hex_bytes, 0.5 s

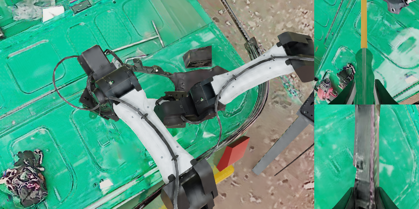R 13 1063 464, -46 78 43, 2 -47 88, 24. L -152 903 395, -35 92 19, 85 39 -35, 20. Camera 1118, 0 91 41, 100 0 0

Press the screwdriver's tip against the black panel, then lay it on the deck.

7F8801804800800800FFF8027FA7FF800800800FFF
